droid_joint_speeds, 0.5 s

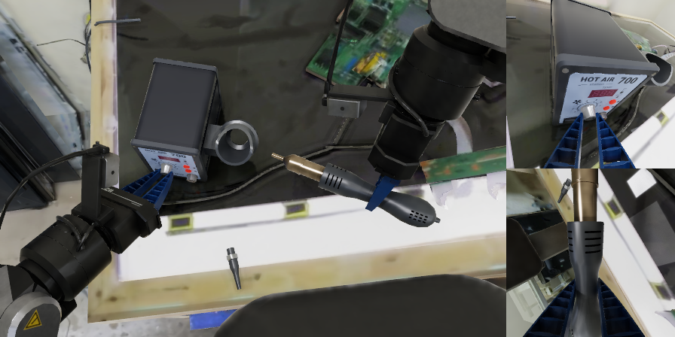R joints -106 -70 100 -92 40 -85 71, 277 -166 137, -49 28 -82, 67 -49 -56, 26. L joints 12 31 0 -136 -123 -52 -84, 363 136 61, 69 -57 -45, -47 -82 32, 16. Camera 141 18 720, 32 -3 -95, -11 -99 0

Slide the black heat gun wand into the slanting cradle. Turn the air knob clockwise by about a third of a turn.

[-0.02, 0.00, 0.03, 0.00, -0.01, 0.01, -0.01, 1.00, 0.00, 0.01, -0.01, 0.00, 0.00, 0.01, 0.01, 0.73]
